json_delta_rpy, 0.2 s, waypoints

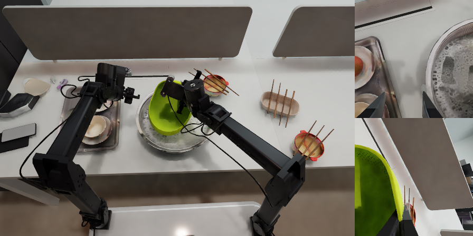R 445 14 302, 88 30 -36, 46 -40 79, 4. L 445 249 230, 62 -11 -78, -21 -98 -3, 44. Camera -97 24 915, 54 1 -84, 4 -100 2

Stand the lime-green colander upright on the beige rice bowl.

{"right": {"position": {"x": 7.7, "y": -7.7, "z": -17.1}, "rotation": {"roll": 5.6, "pitch": 9.8, "yaw": -1.1}, "grip": 0.00}, "left": {"position": {"x": -16.3, "y": -32.1, "z": 13.8}, "rotation": {"roll": 0.2, "pitch": 1.5, "yaw": -5.1}}}
